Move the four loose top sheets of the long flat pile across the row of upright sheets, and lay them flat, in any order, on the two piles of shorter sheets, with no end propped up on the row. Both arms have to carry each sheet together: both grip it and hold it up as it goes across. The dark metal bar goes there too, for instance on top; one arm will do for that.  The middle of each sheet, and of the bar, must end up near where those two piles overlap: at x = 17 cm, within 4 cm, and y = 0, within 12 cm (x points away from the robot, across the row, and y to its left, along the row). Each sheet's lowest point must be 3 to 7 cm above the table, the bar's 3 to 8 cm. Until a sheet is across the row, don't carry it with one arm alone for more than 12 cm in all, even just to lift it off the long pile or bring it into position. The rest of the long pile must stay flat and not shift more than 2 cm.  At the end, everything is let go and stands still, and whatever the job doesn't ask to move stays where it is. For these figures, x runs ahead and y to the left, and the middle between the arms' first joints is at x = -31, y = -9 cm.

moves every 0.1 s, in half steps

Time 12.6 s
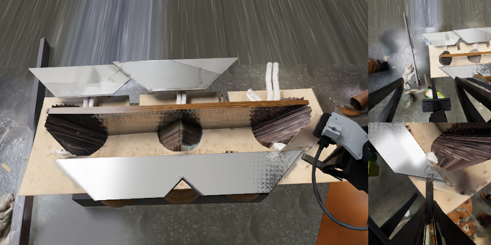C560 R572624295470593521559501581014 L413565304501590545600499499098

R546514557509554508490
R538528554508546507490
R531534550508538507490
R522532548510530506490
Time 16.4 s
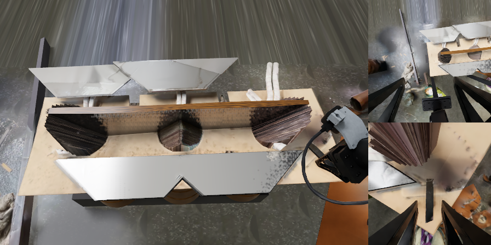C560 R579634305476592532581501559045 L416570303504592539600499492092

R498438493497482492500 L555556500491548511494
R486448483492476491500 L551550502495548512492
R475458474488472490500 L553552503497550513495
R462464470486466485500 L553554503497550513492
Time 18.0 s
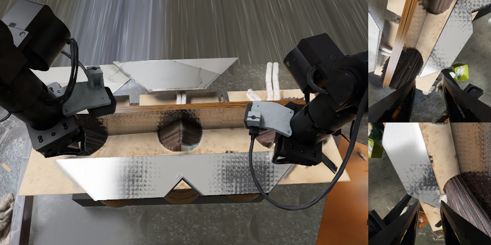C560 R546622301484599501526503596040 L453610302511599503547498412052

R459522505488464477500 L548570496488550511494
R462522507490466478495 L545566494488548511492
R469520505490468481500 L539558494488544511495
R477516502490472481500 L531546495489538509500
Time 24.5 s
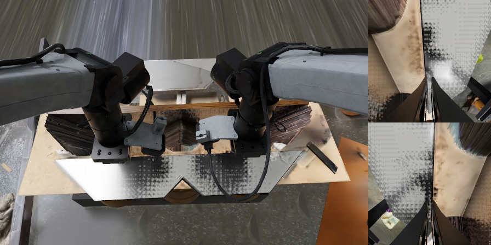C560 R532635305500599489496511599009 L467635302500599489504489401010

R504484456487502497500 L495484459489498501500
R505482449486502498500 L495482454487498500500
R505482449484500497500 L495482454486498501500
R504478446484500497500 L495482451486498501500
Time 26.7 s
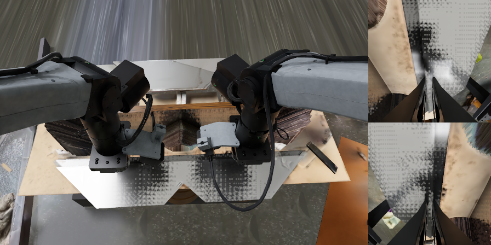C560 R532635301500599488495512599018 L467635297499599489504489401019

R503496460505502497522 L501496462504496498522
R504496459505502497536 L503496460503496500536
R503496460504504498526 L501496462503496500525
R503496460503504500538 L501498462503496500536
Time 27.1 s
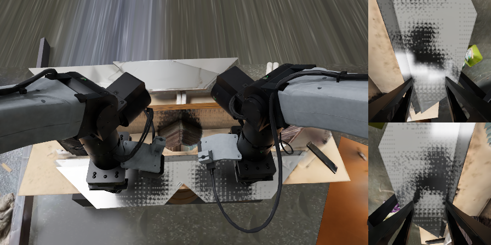C560 R533635295500600491494509599065 L467635291499600491503491400066

R503496466503504500525 L502498467503496500525
R502498473503504500513 L502498473501494498513
R501498480504504498514 L501500480503494500514
R501498474504504498514 L502498476503496500513
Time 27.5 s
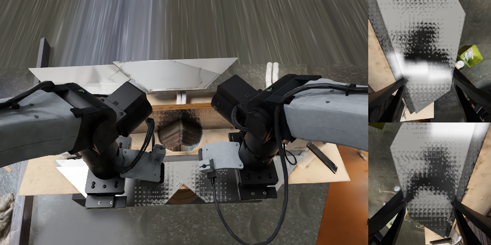C560 R533635292500600493495507600094 L467635288499600493503493400094

R501498480507504498507 L501498480506496500507
R502500486508504499500 L502500486508496499500
R502500486511502499500 L502502486511496499500
R502500486513502500500 L502502486513496498500
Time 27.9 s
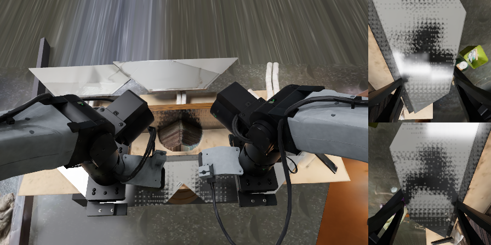C560 R533635291500600499495501600097 L467635287498600500504500400098

R502500486516502500500 L500500487514496499500
R502498489516502500500 L499500489514498499500
R502496489510502501500 L499496489508498499500
R502494489 L499494489
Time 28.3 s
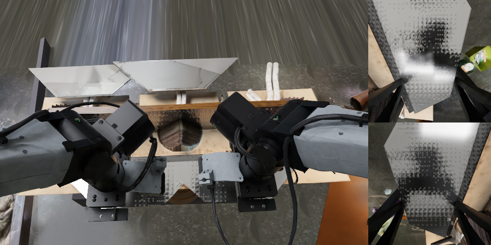C560 R533637291500600507495493600097 L467636287498600508503508400098

R502492489 L499492489
R503490487 L499492489
R500500500 L500500500500500500500
hold
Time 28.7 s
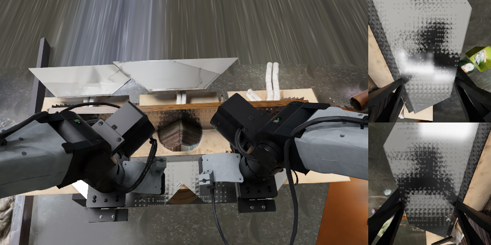C560 R533637291500600508496492600097 L467636287498600508504508400098

hold
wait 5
R500500500500500500473 L500500500500500500472
R500500500500500500473 L500500500500500500472
R498500499500500500479 L501500498500500500479
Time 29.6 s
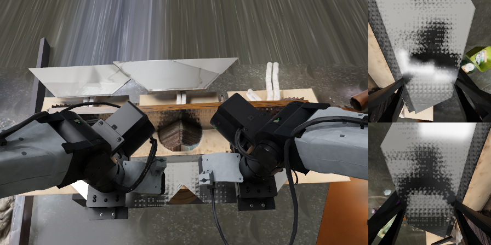C560 R533637291500600508496492600092 L467636287498600509504509400092

R500500500500500500479 L501500498500500500479
R500500500500500500479 L501500498500500500479
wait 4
R500468497 L500468497
R500438497 L501438496
R498394506 L498394506
R495360522507500501490 L497360521506502500490
R492352549511502502490 L493352552510502498490
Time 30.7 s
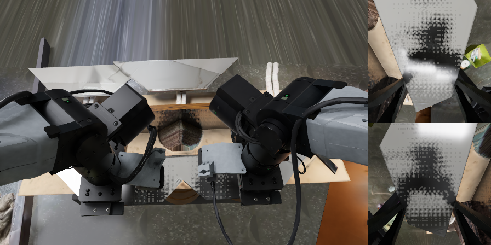C560 R532624292501600505495495600092 L466624287495600506504506400092

R489360572513502503490 L489360580514504496490
R490398586514502502490 L490396594512504495490
R486436590510502503490 L489432596508506497490
R488466587507502504490 L492464593505506497490
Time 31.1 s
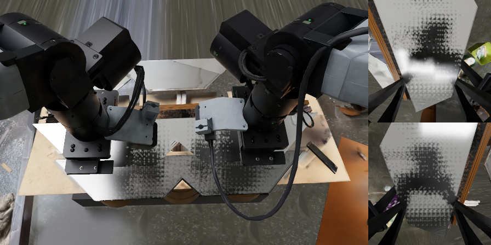C560 R530609305501599511496489599092 L464609301495599512503512401092

R489478565506500502490 L498478570504506495490
R489480565507500504490 L498480570507506495490
R490482573509502502490 L499482578507506495490
R489484590510502503490 L496482597510506495490
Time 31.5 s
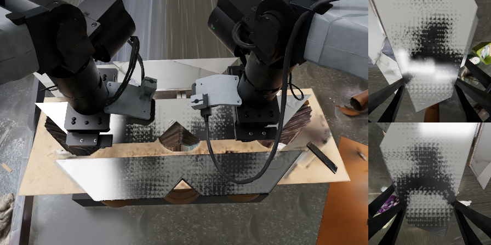C560 R529608315501599512497488599092 L463608312495599513502513401092

R489486575510500503490 L499486578508506494490
R489486575510500503490 L499486578510506495490
R489484580513502503490 L498484585510504495490
R488484597513502503490 L498484604512506495490
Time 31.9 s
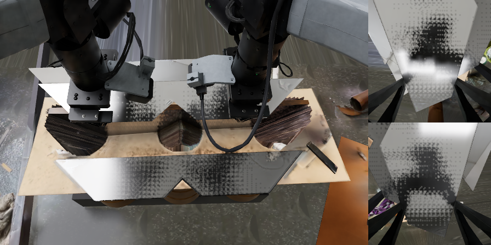C560 R527608326501599513498487599092 L462608323495599514502514401092

R490488579513502503490 L499488584511506493490
R489494577513500503490 L498494580512504495490
R489500580513500503490 L498500585512504495490
R489504596516500503490 L498504601512506495490
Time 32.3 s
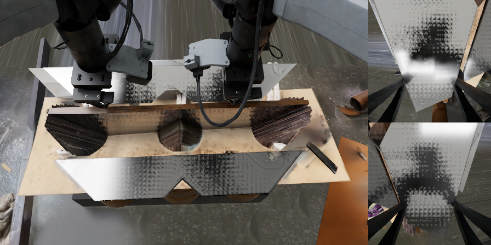C560 R526610336501599516498484599092 L460609334495598517501517401092

R489522596513502503490 L497520602511506496490
R490530589510500503490 L497530595510506495490
R489528577509500502490 L498528580507504495490
R492532562504500501490 L501532564502504494490
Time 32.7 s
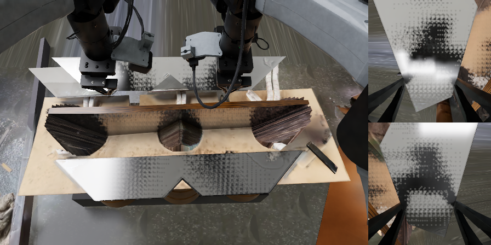C560 R525617348500599516499484599092 L459616346495598517500517402092

R495530546502500501490 L504532548501504493490
R498528533 L504532535498502493490
R498526527499500502490 L504528530498502493490
R499512526 L505514528501504493490
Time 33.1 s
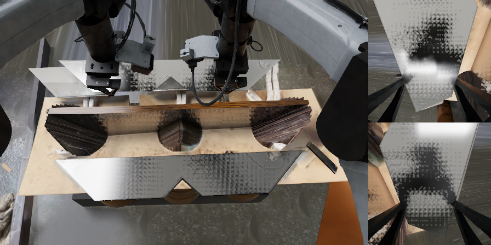C560 R525623351501599513499487599092 L459623350495599514500514401092

R496508520503500503490 L503510521500502494490
R498508514500500503490 L503508518500504494490
R498510514 L503510515498502493490
R497514513497500503490 L502514513495502493490
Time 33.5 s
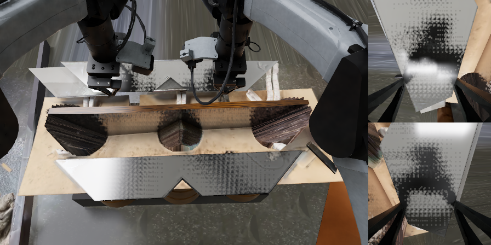C560 R525625352501599511499489599092 L459625351495599513500513401092

R497514510496500502490 L504516511495502493490
R497514510 L504514511495502493490
R496510507497500503490 L503510508495502493490
R498502506 L502502510498502493490
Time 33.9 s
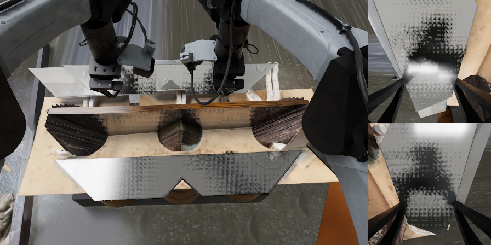C560 R525628353501600509499491600092 L459628351495599510500510401092

R498498506 L503498508498502493490
R498496506 L503496508500502494490
R496496507 L503496508500502494490
R498496509 L502496510501502493490
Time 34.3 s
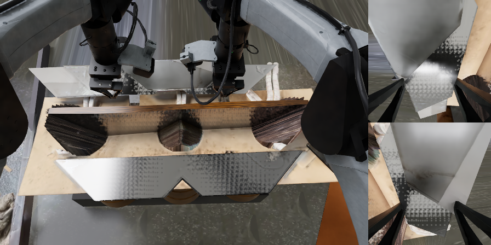C560 R525628352501600508499492600092 L459628351495599509500509400092

R498496509 L503496508501502493490
R496498507 L505498507501502493490
R496498507 L505498507501502493490
R498498506 L505500504500502494490
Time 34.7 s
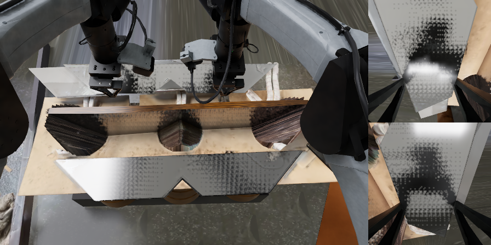C560 R525628353501600508500492600092 L459627352496599510500510400092

R496500505 L505500504
R497500503 L504500501
R496500502
R496500502
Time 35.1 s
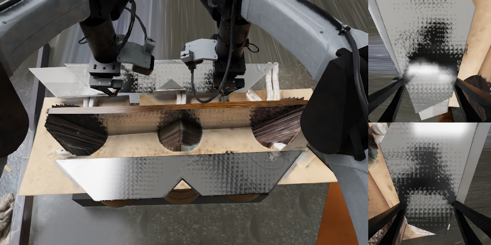C560 R525628353501600508500492600092 L459627352498600509500509400092

hold
hold
hold
R497500500502498501514 L503500500500500500514
R497500500502498501507 L503500500500500500508
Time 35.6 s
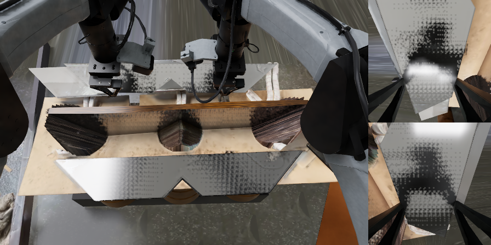C560 R525628353499600508500492600094 L460627352499600509499509400095

R497500500500498500506 L503500500500500500506
R503494500 L493500502503498505500
R507494498 L489500504503496508500
R507494498 L487500502503496508500
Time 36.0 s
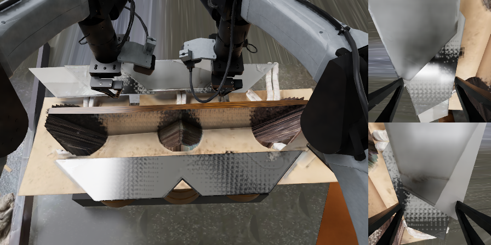C560 R523628354497600509499491600097 L461627352502600508498508400098

R510464495504502495500 L487468502508496509500
R509434492508502494500 L487436500512496508500
R512402474514500493500 L489402482517494504500
R511372459521498494500 L492368464521490503500
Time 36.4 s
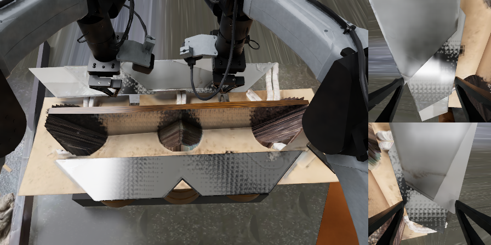C560 R525623353499599511499489599097 L460624351500599511499511401098

R513360427517496496483 L498350432518490500483
R509362413513496498483 L503358410511490502483
R514398410504498498468 L508400396497490503468
R524436407494500495476 L506440392488490505476
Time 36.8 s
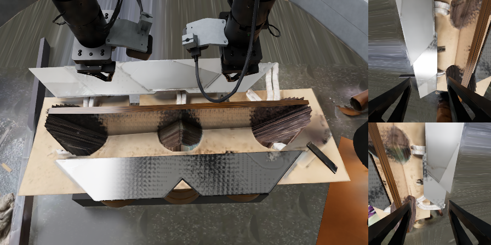C560 R525604341497598517495483598064 L463603341503598518501518402063

R531460403485502493488 L503462392482490506489
R524474429488504492500 L495474420486490507500
R520480425488504495489 L497476418488492505491
R518488415489504498489 L499482409489492504491
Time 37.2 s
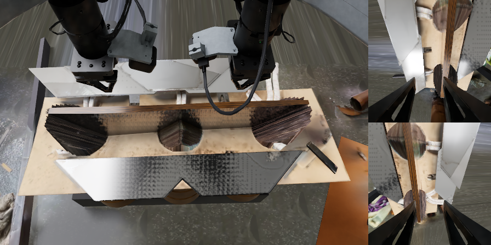C560 R528602331500599511494489599050 L464602330500599511502511401051

R521492399486504498494 L500488392486494504500
R511484423492504501500 L500482413490494502500
R506490429492504503490 L502488418492494501494
R508502423489506504490 L502500412487492500494
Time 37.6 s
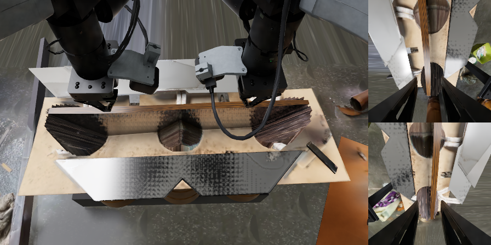C560 R531602319502600504493496600040 L465603318498600505502505400045

R511514410485506503495 L505510396484494500500
R505504433492504503500 L509502418490494497500
R496522452493504505500 L508518438490494494500
R493544462492506506500 L505540454490494494500
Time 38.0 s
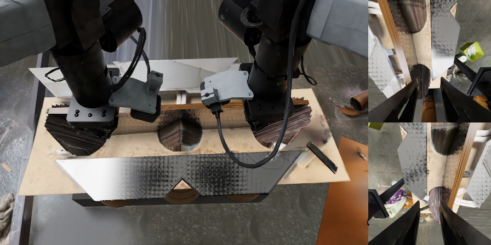C560 R533607309503600496494504600038 L466607306497600496503496400044

R495568459488506505500 L505564457487494494500
R492548472492504506500 L509546471492496493500
R487550484498504506500 L514548483499496492500
R485560493500504506500 L513560490499496492500
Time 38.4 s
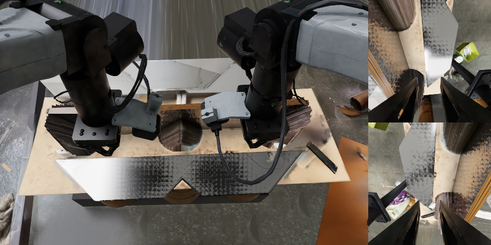C560 R534616305502599490494510599038 L465616302497600491503491400044

R491576489 L510576488498496493500
R491560492497504503500 L512556492500496494500
R489558498 L511554499500496494500
R489556501 L510552501
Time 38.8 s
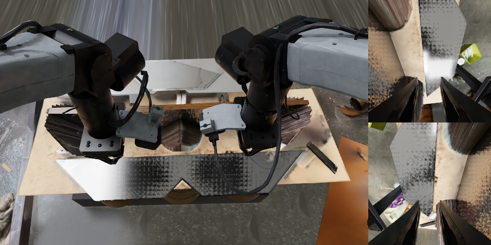C560 R533624305501600490494510599038 L466625302499600491504491400044

R494560495 L508556497
R495554496 L505552494
R495546496 L504542495
R497534495 L502530494
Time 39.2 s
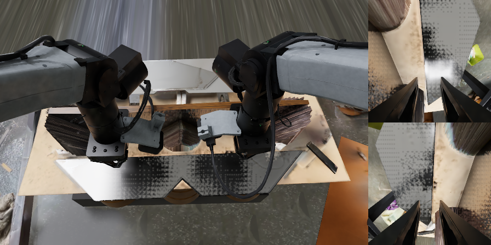C560 R532630306501600491494509599038 L466631302499600491504491400044

R500528494497504500494 L503524497498496499492
R500528494496504499494 L500524497496498499492
R501526493496504499500 L498522496
R504526493494504498500 L498522493494498500500
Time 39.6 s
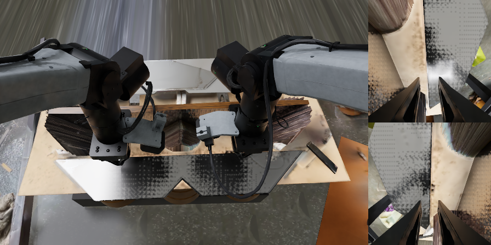C560 R532632307500600491494508599032 L467633303499600492504492400036

R504524493494504498500 L500518494
R504524493494504498495 L500516497496498499493
R504524493494502498495 L498516496496498499493
R503522490 L498516493
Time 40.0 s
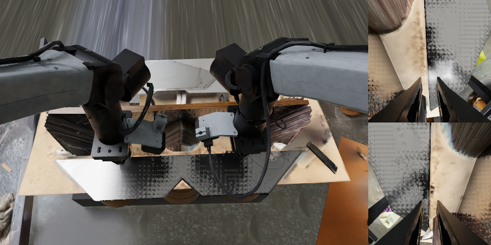C560 R532634307500600491494509599028 L467634304499600492504492400030

R503520487 L498516493
R503520487 L498514490
R506518487494504498500 L496514489
R506518487494504498500 L495514488494498500500
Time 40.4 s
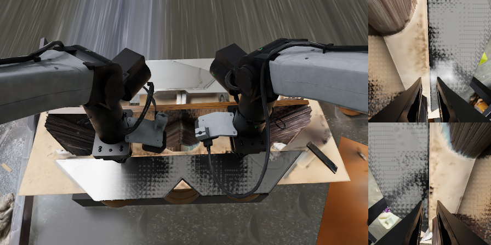C560 R531634307500600492494508599028 L468634304500600493504493400030

R506518487494504498500 L495514485494498500500
R506518487494504498500 L495514485494498500500
R506514487494502498500 L495514485494498500500
R502508491 L496510489
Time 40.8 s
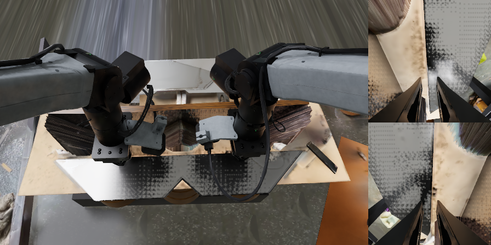C560 R532636306501599489495511599028 L467635303499600491504491400029

R500502497 L500506494
L500502497
hold
hold
hold
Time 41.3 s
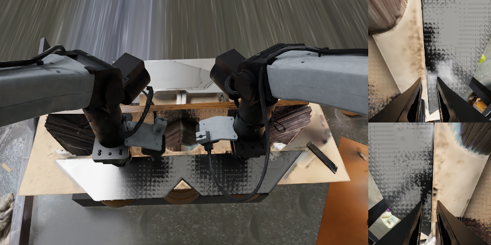C560 R532636306501599489495511599028 L467636303500600491504491401029

R500500500500500500485 L497500500499498502484
R500502500500500500485 L497502500497498500484
R500500497500500500489 L497502500499498502488
R500502497500500500494 L498502499499500502495
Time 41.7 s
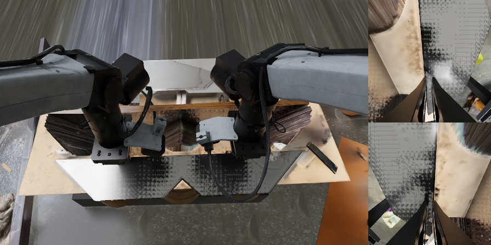C560 R532636305501599488496512599013 L467636302501599489504489401012

R502502483496500499495 L497502485496500502500
R503502471493500499500 L499502473493500502500
R503502469493500499500 L498502472490500502500
R503500463490500499500 L496500465490500502500
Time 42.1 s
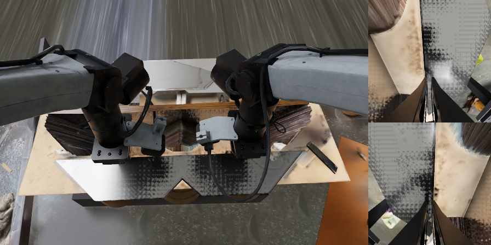C560 R532636305500599488496512599011 L467636302501599489505489401011

R504498456489500498500 L495498459489500501500
R503496450486498498500 L495498454487500502500
R503494450486498498500 L495496454485500503500
R505490449484498497500 L495494451485500503500
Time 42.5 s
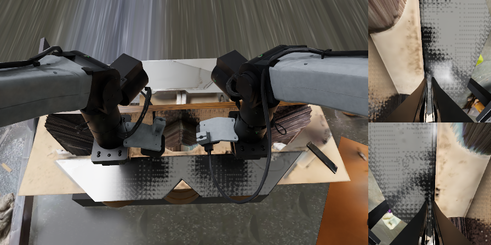C560 R532636304500599489497511599010 L467636302502599489505489401010

R504488443484498497500 L496492446485502503500
R504488440484496497500 L495490441485502503500
R505484441484496497500 L494484445485502503500
R503482444484496497500 L495484451486502504500
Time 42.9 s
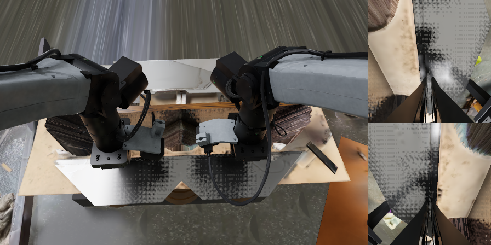C560 R532636303500599488497512599009 L467636300502599488506488401010

R506480447486496498500 L495484456486502504500
R508482454487496497500 L495482459488502505500
R510484461489498498500 L494480461489502504500
R500500500500500500500 L500500500500500500500
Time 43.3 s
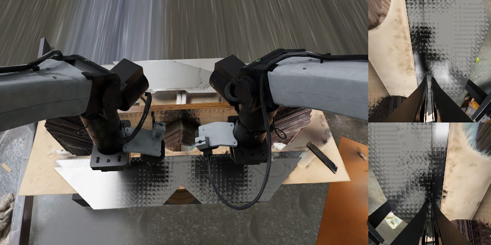C560 R531636301499599486497514599009 L467636298502599486506486401010

L500500500
hold
L503500497
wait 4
R506500487501498498500 L499500486503502503500
R511500475505498497500 L498498475506504505500
R510500467508498497526 L497496466506504505526
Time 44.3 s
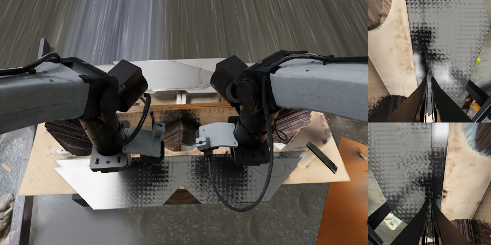C560 R531636300498599488497512599015 L467635297502599488506488401016

R511496457507498495526 L497494458506504505526
R511494459505498494539 L495492459506502505538
R511496462504500495526 L496492462506500505526
R510496464505500497537 L496492465506500505537
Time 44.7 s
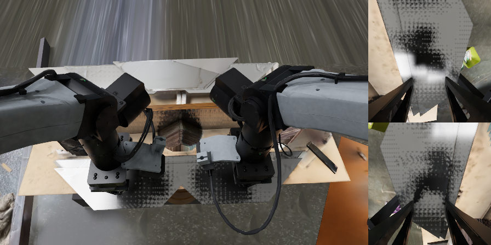C560 R532635294499599489496511599066 L468635291501599490504490401067

R510496469505500497525 L496494470506500505524
R510498477507500495513 L497494476506500505512
R509500484508500497514 L496496483507500504514
R510498479507500495514 L494496479506500505514
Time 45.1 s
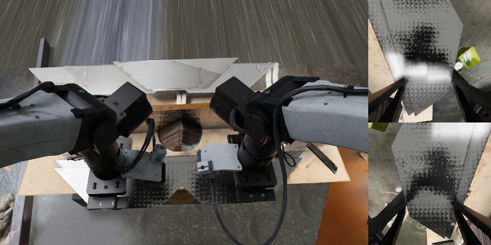C560 R532635290499600492496508600094 L468635287501600492505492400094

R510498482511500496507 L494496482510500503507
R509500487513500498500 L495498488512500505500
R509502489515500497500 L495498488515502505500
R509502489515500497500 L493498489516502506500
